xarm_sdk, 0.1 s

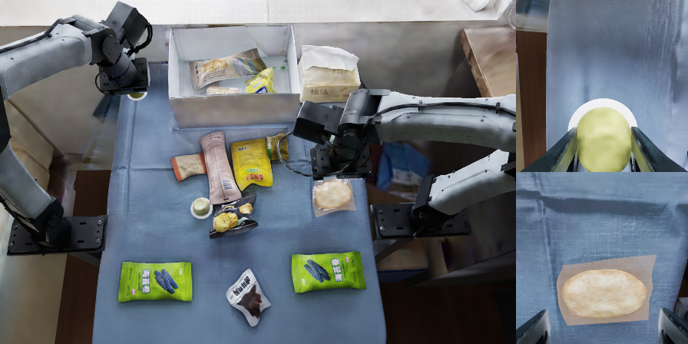R 86 -207 71, -1 -1 -100, 0 -100 1, 70. L 325 238 71, 25 2 -97, 8 -100 0, 33. Camera -225 -27 860, 38 -2 -92, -4 -100 0
right.set_servo_cartesian([86.4, -206.8, 70.9, 179.2, 0.3, 0.1])
right.set_gripper_position(602)
left.set_servo_cartesian([325.3, 238.1, 70.6, 179.8, -14.4, 4.4])
left.set_gripper_position(289)

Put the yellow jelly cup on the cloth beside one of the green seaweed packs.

right.set_servo_cartesian([86.3, -207.6, 67.7, 178.1, 0.4, 0.1])
right.set_gripper_position(598)
left.set_servo_cartesian([325.3, 238.1, 70.7, 179.9, -14.6, 4.6])
left.set_gripper_position(251)
